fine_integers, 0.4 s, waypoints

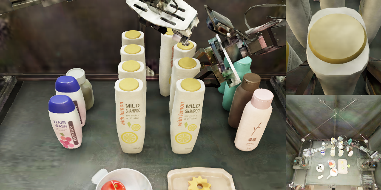R 214 -106 173, -5 86 -52, 100 5 -2, 38. L 246 -71 272, 50 -41 -76, 68 73 6, 51. Camera -303 -12 577, 75 2 -66, 1 -100 -1
21392,-10634,17315,-15550,-16148,-8585,3849,24644,-7095,27192,9221,22766,-2598,5091

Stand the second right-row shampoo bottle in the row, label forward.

21195,-10511,17548,-15563,-15851,-8596,0,25536,-7381,25614,8627,23552,-2908,5220
